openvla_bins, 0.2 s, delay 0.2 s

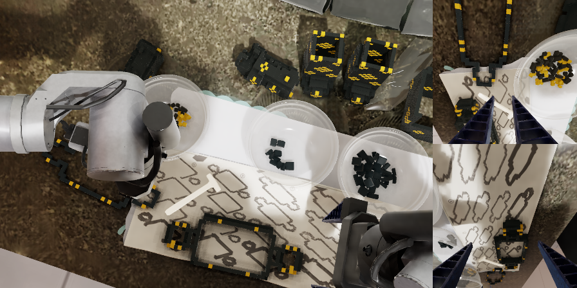R 171 176 863, -26 16 95, -21 95 -22, 103. L -107 43 908, -1 22 98, 34 -92 21, 29. Camera 964, 0 -22 -98

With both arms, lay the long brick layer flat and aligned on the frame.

128 128 128 128 128 128 255 116 123 131 128 129 131 74
